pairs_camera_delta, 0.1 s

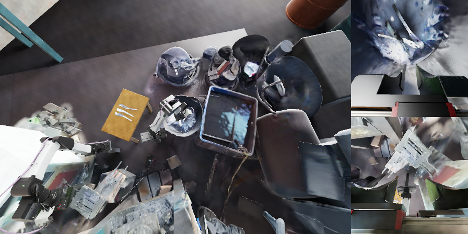R -604 439 796, 10 69 72, -97 22 -7, 87. L 24 12 1398, 23 23 95, 32 90 -30, 30. Camera 1477, 1 -27 -96

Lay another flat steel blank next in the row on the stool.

R: position x=+0 y=+0 z=+0 rotation rx=+0.0 ry=+0.1 rz=+0.0 grip=+1 | L: position x=-3 y=-3 z=+33 rotation rx=+2.3 ry=-3.9 rz=-13.0 grip=+1
